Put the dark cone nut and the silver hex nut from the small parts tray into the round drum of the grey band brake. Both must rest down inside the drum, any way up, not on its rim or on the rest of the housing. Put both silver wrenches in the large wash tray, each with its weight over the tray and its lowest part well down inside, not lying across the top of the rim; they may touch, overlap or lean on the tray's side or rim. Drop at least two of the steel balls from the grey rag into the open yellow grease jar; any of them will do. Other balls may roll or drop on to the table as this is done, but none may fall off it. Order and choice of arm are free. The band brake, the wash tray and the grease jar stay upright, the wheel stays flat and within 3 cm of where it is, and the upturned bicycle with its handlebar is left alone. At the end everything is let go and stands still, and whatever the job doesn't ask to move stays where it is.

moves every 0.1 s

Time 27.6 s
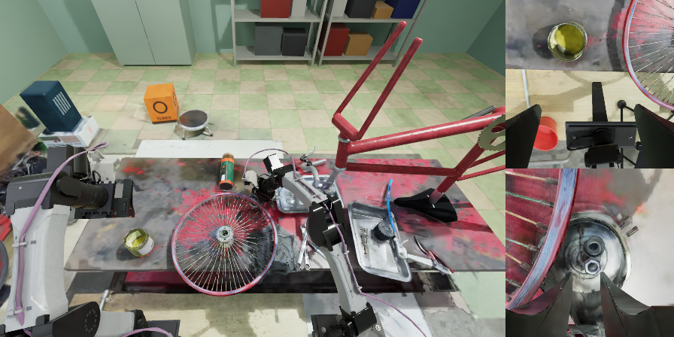C549 R511719384446583510516499599025 L403641327500587549600499502087

R502443505511500505500
R507424497512506506500
R512409491514513508500
R525419471508527506500
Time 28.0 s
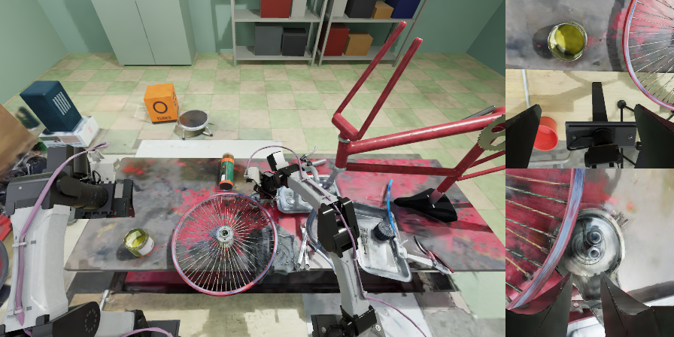C549 R513706381443579520522492597025 L403641327500587549600499502087

R537439454500538505500
R545462441492548503500
R547475437490553503500
R544481438492557503500
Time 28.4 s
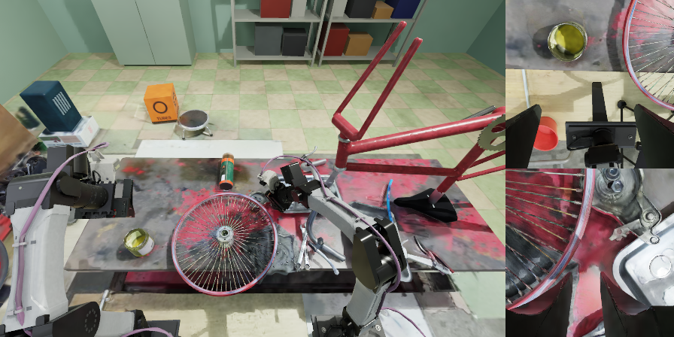C549 R525697359454581536561499579025 L403641327500587549600499502087

R542481441495559504500
R541482446500562504500
R540485449503563503500
R540488452505564502500
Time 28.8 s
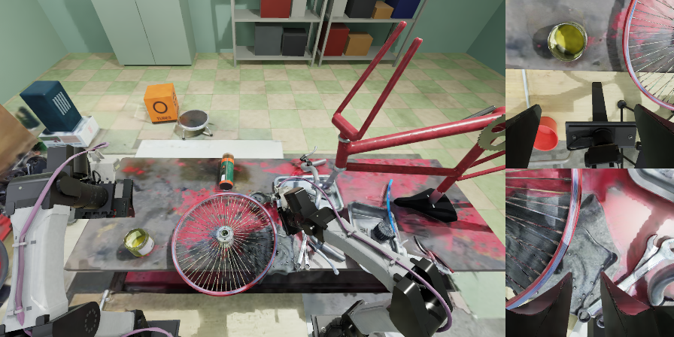C549 R532695336478584549593502537025 L403641327500587549600499502087

R541491455507564501500
R539497465510560501500
R536502473513556502500
R530517488514544502500
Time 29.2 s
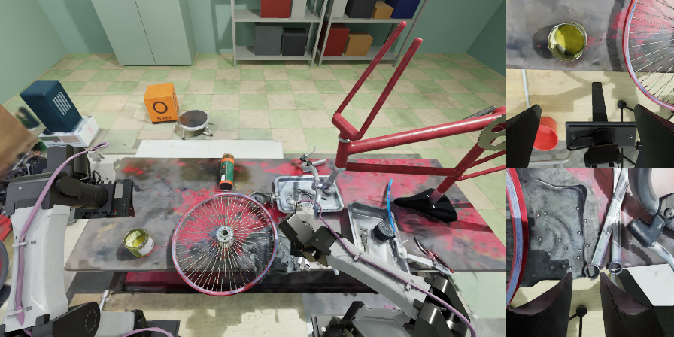C549 R541700320510585552599497486025 L403641327500587549600499502087

R524529499514534503500
R519533507512522502500
R515534510508513500500
R513525510506507498500
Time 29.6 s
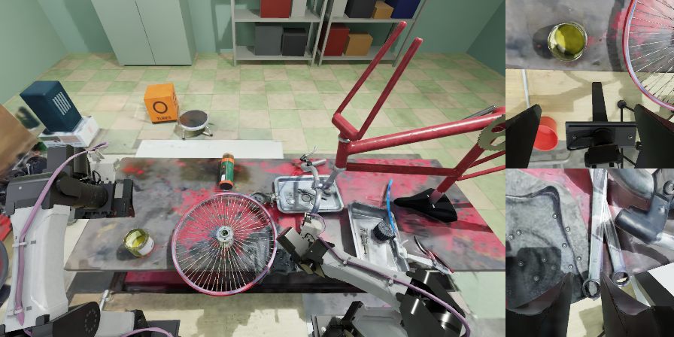C549 R543713321517582555594503467025 L403641327500587549600499502087

R513516508504505496500
R511504507504504496500
R509498507505503497500
R508494507505503497500
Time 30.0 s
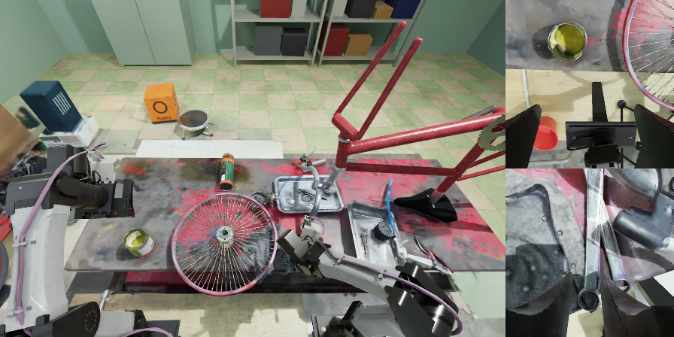C549 R544718321518582554594502466025 L403641327500587549600499502087

R508493507505503497500
R508493507505503497500
R508493507505503497500
R507493506505503498500
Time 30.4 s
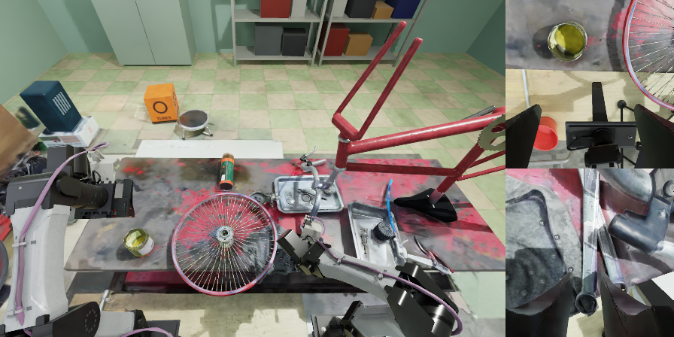C549 R545717322520580556594501465025 L403641327500587549600499502087

R504494505503502499500
R502495503
R500496502
R499497501
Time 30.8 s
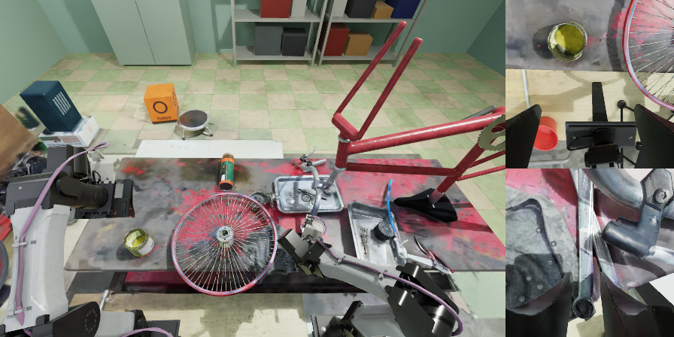C549 R546717323522579557593500463025 L403641327500587549600499502087

R499497501
R499498500
hold
hold
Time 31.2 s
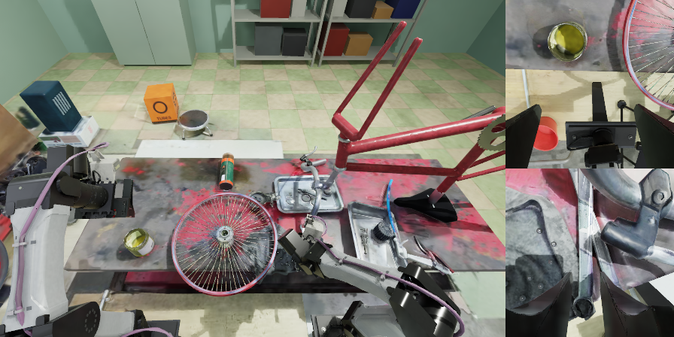C549 R546716323522579557593501463025 L403641327500587549600499502087

R498500500
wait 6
R498506498
R498513495
R499518495
R503525493
R504522493498500497500
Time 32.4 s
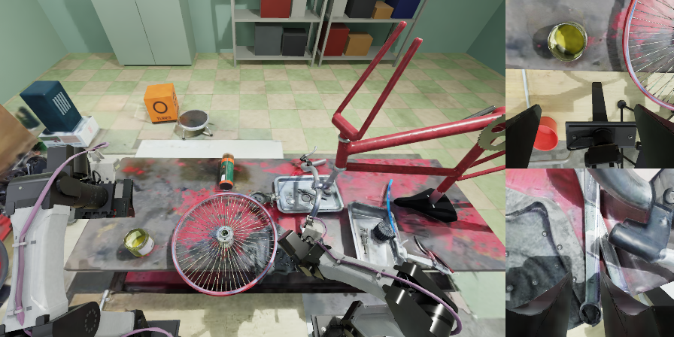C549 R545718324520578559592505462025 L403641327500587549600499502087

R505516492497500496500
R504511494498500497500
R504509495498499497500
R504509495498499497500
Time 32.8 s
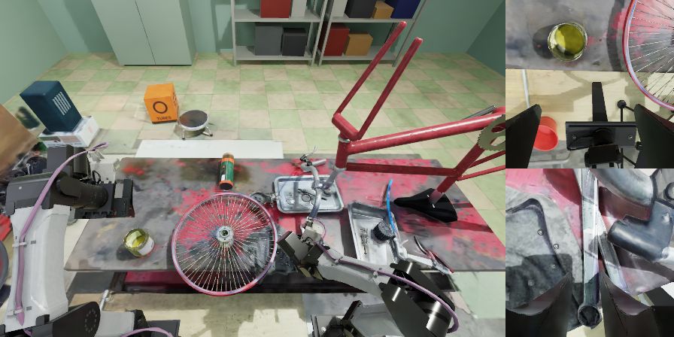C549 R545720323521579558592504462025 L403641327500587549600499502087

R504509495498499497500
R504508495499499497500
R503505497
R502502499
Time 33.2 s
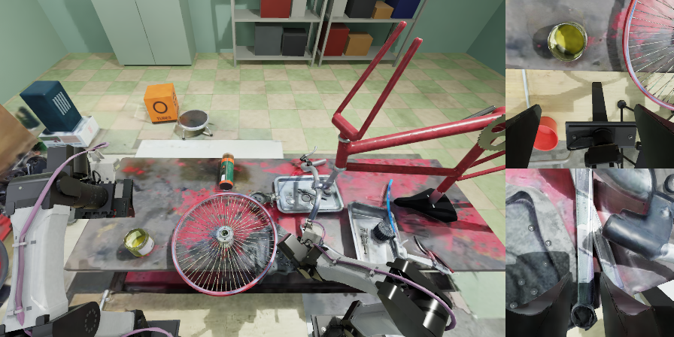C549 R546722322522579557593502462025 L403641327500587549600499502087

hold
hold
hold
R500500500500500500475
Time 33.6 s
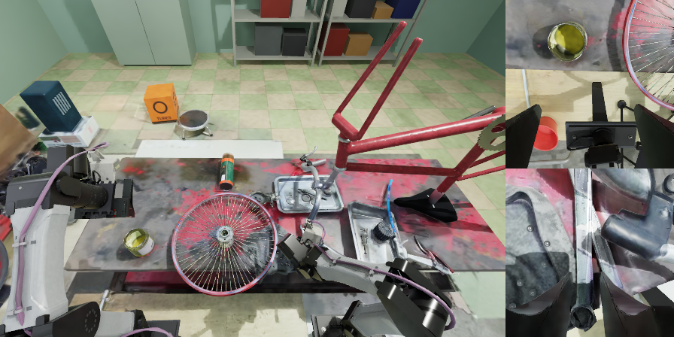C549 R546722322522579557593501462020 L403641327500587549600499502087

R500500500500500500475
R500500500500500500486
R500500500500500500486
R500500500500500500486
R499493500
R499486500500499500490
R497480499500493501490
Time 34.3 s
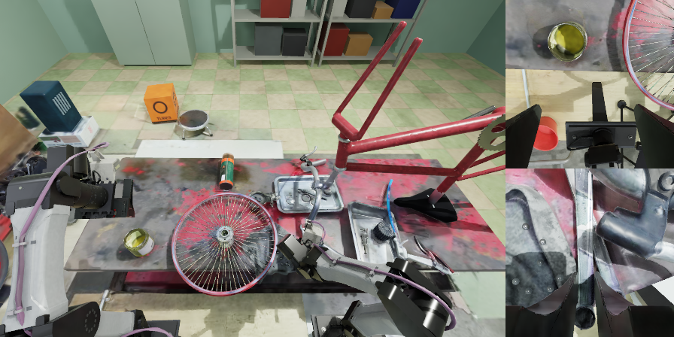C549 R547722321523579557593500462015 L403641327500587549600499502087

R491474500501486503490
R486471499502475504490
R487472494501466502490
R489474490500464500490
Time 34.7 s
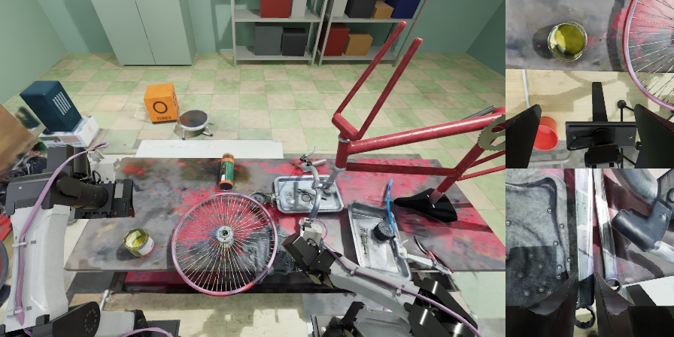C549 R545714319507579561599502485015 L403641327500587549600499502087

R490474490500465499490
R492462492500473499490
R497451494499482499490
R500434503502492502490
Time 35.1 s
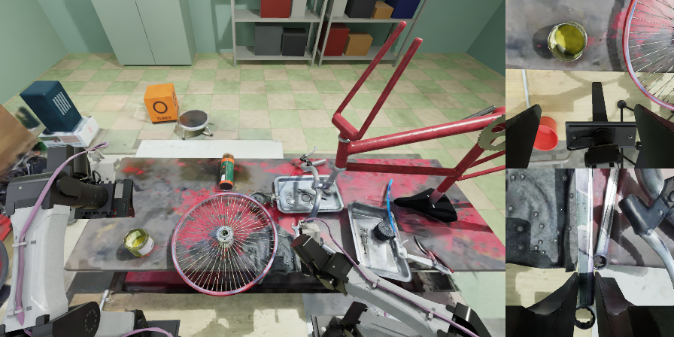C549 R547706312497583556599496510015 L403641327500587549600499502087

R500418513506498507490
R522427516507503507490
R543442517506505507490
R561463515505505505490
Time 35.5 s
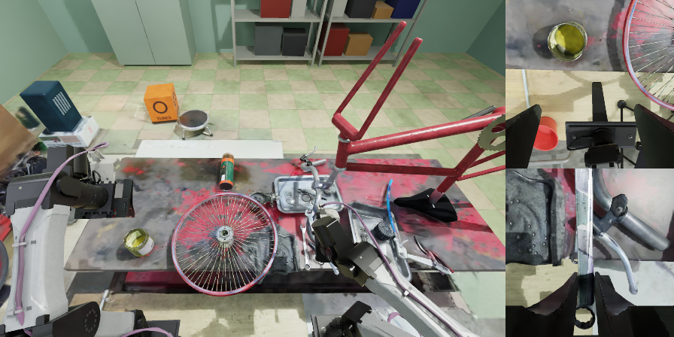C549 R559689317500581558600500500015 L403641327500587549600499502087

R566474513504502504490
R566481512504498502490
R564486511503495502490
R563487513504493502490
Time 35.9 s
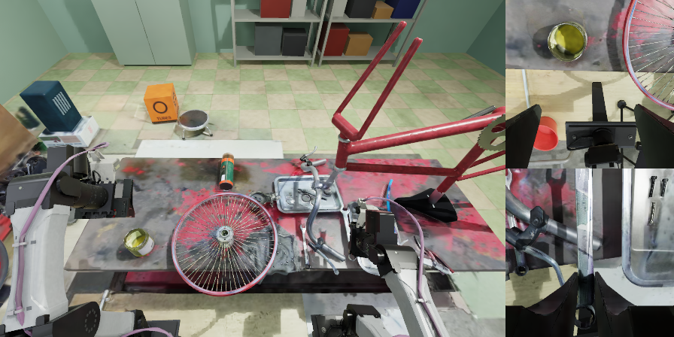C549 R586687319509583556599501483015 L403641327500587549600499502087

R562485517505492502490
R562485521507492501490
R564486524510493500490
R555503522510493499490
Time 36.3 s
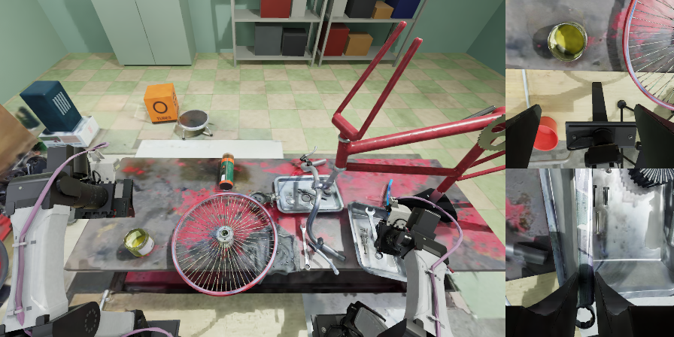C549 R610690322510584554597502478015 L403641327500587549600499502087

R545519520509493499490
R524537514507492500490
R508555506504493503490
R497553501502494504490
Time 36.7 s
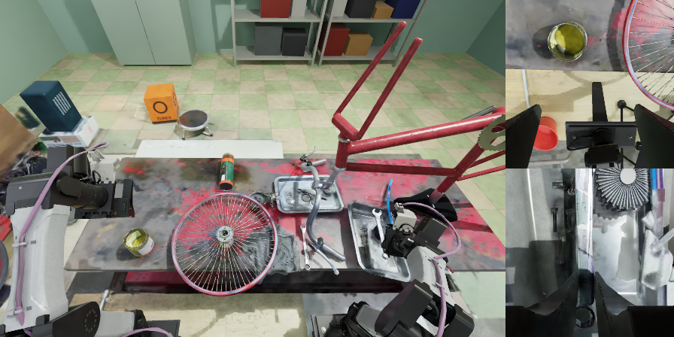C549 R621706326511581558598500480015 L403641327500587549600499502087

R496543501503495504490
R497530503504496503490
R498523504504496503490
R497517504504496503490
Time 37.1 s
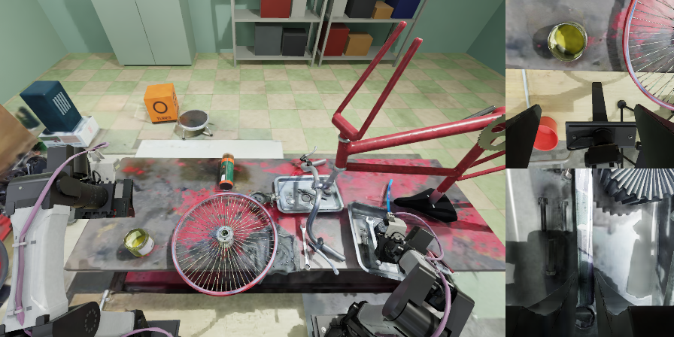C549 R621719325510582557598501481015 L403641327500587549600499502087

R498512505504497503490
R497505505505497503490
R497499505504497503490
R497496505504497503514
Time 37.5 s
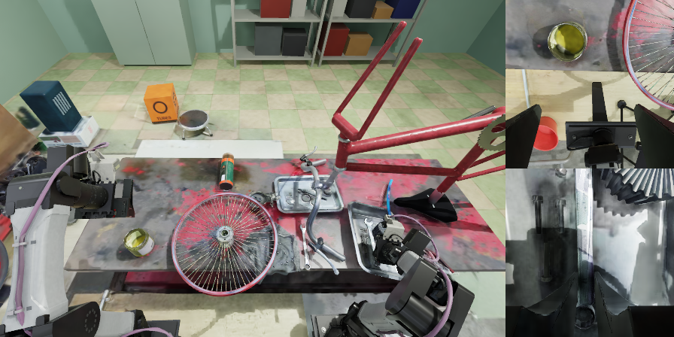C549 R621722325510581557598501482016 L403641327500587549600499502087

R497496505504497502512
R497496505504497502510
R498496504504498502500
R498496503503498502500
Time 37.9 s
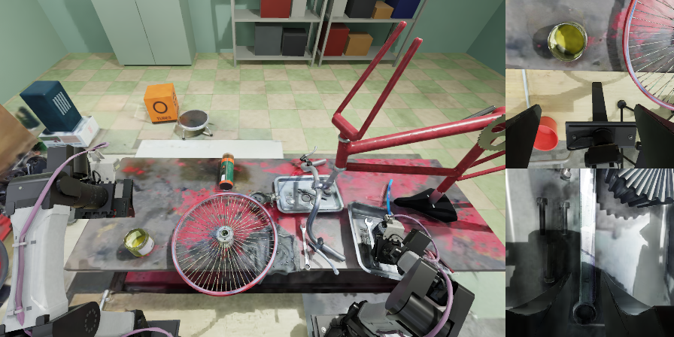C549 R621721326508580559599503483026 L403641327500587549600499502087

R499497502502499501500
R499497502
R501498501
R501498501
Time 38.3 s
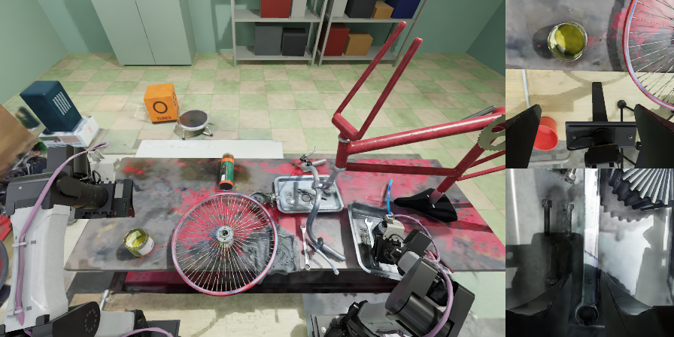C549 R620721326506580560599504484026 L403641327500587549600499502087

R501498501
R502498501
R502498501
R501498501
R501498501
R501498501
R502498500
R501498501
R501498501
R501498501
R501498500
R501498501
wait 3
R502493502502500499500
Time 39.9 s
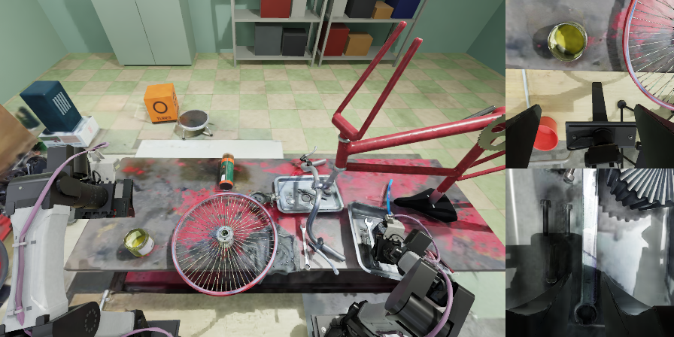C549 R621721326507580560599504484026 L403641327500587549600499502087

R504486504504500497500
R504469505505500496500
R504455505506500496500
R500442503503499498500
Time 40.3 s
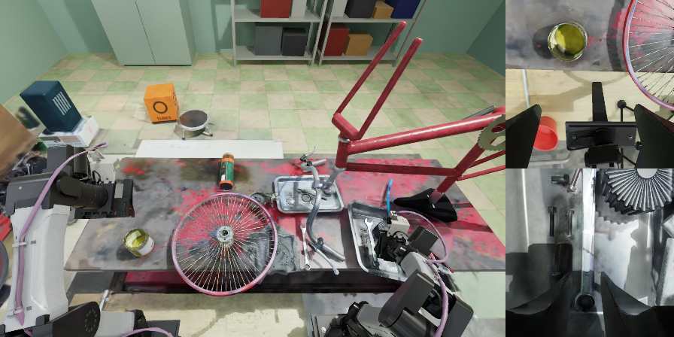C549 R621711326509578562599501484026 L403641327500587549600499502087

R495437500499499502500
R478449496497499502500
R463461494497498501500
R442482488496498501500
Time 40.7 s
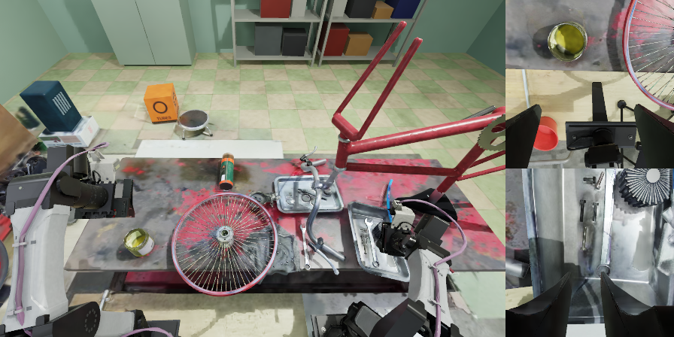C549 R611693324505580559599503488026 L403641327500587549600499502087

R435493486497499501500
R431503481496501501500
R429515474492503503500
R431518474490506503500
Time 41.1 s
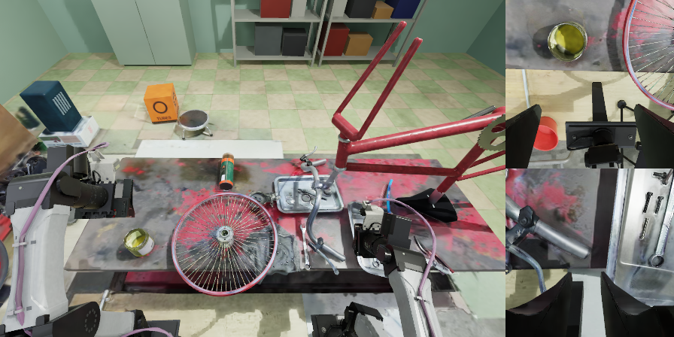C549 R585689319499580559600502499026 L403641327500587549600499502087

R434517475490508502500
R437516476491510501505
R440515478493512499505
R449519485495514499500
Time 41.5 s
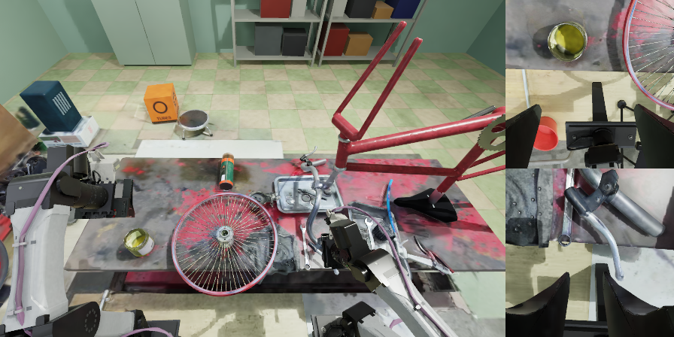C549 R559692310494586551600503506031 L403641327500587549600499502087

R456522493498514499500
R474534502500513499500
R486545507501511500500
R504554504499509497500
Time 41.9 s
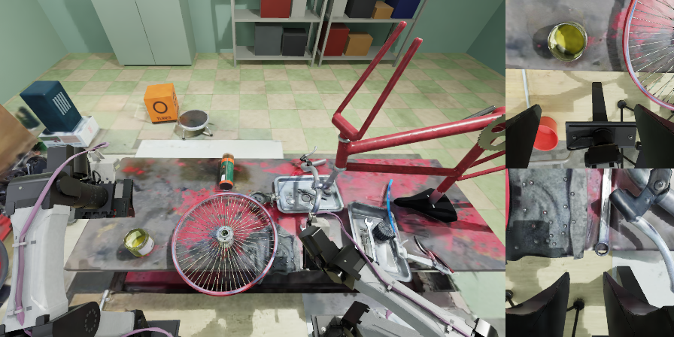C549 R547701312495585552600507498031 L403641327500587549600499502087

R513558499496505494500
R514545498496503494500
R515535496496502494500
R513524496497501495500
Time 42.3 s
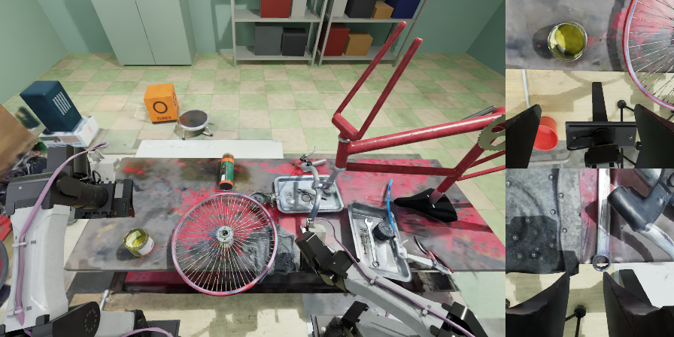C549 R548712313497585552600506495031 L403641327500587549600499502087

R512518495497500495500
R510515494497500495500
R509514494497500495500
R509514494497500495500
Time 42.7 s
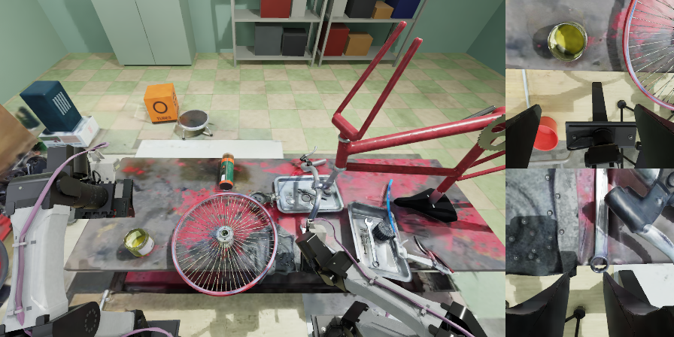C549 R548713313498586552600506495031 L403641327500587549600499502087

R509514494497500495500
R508510496497500496500
R505505499499500497500
R503502500
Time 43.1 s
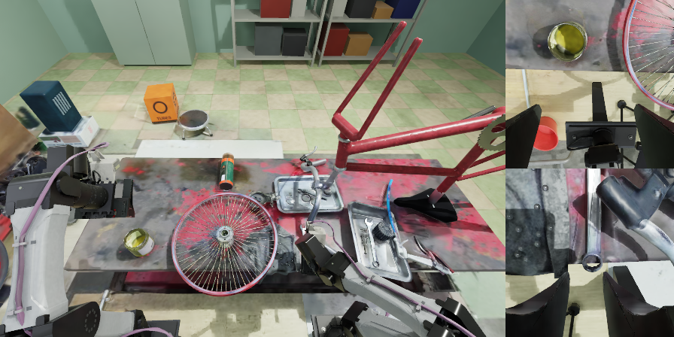C549 R550716311500587549600502495031 L403641327500587549600499502087

R502501500
hold
hold
hold
R501504501
